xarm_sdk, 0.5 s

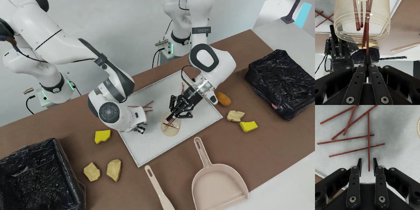R 462 -121 20, -20 28 -94, 83 56 -1, 27. L 549 7 147, 12 -84 -53, 99 15 0, 2. Camera 906 -237 961, -46 24 -85, 46 89 0
right.set_servo_cartesian([461.8, -121.0, 20.3, -179.5, -19.9, 124.2])
right.set_gripper_position(261)
left.set_servo_cartesian([549.4, 7.1, 147.2, -179.5, 58.1, 98.7])
left.set_gripper_position(17)

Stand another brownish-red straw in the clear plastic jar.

right.set_servo_cartesian([462.1, -121.1, 18.3, -179.7, -19.9, 124.7])
right.set_gripper_position(258)
left.set_servo_cartesian([553.5, 11.8, 132.1, -179.9, 57.8, 98.9])
left.set_gripper_position(0)
